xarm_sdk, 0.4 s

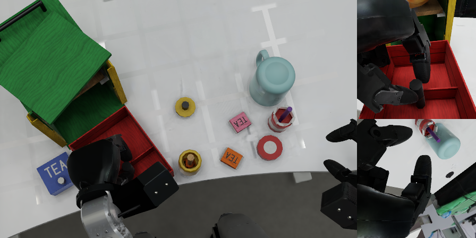R 204 -227 183, 46 51 -73, 89 -30 35, 30, tips -9 68 129, -6 106 128, -47 46 60. L 260 113 97, 0 -28 -96, -100 8 -3, 17, tips 3 -72 126, 3 -95 132, -43 -44 60. Camera 124 45 951, 23 -5 -97, -20 -98 0
right.set_servo_cartesian([203.6, -226.6, 182.8, 154.3, -36.4, 87.4])
right.set_gripper_position(261)
right.move_thumb(-8.8, 67.5, 129.4)
right.move_index(-6.0, 105.8, 128.0)
right.move_middle(-46.5, 45.6, 60.4)
left.set_servo_cartesian([260.1, 113.5, 97.2, -178.4, -15.9, -95.3])
left.set_gripper_position(153)
left.move_thumb(2.8, -72.1, 126.1)
left.move_index(2.9, -95.4, 132.1)
left.move_middle(-43.1, -43.6, 59.7)

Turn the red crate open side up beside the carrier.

right.set_servo_cartesian([200.4, -232.6, 180.8, 155.1, -35.5, 85.6])
right.set_gripper_position(319)
right.move_thumb(-8.8, 67.7, 129.3)
right.move_index(-5.8, 105.1, 127.8)
left.set_servo_cartesian([259.6, 115.0, 97.1, -178.4, -15.6, -95.0])
left.set_gripper_position(0)
left.move_index(2.9, -95.5, 132.2)
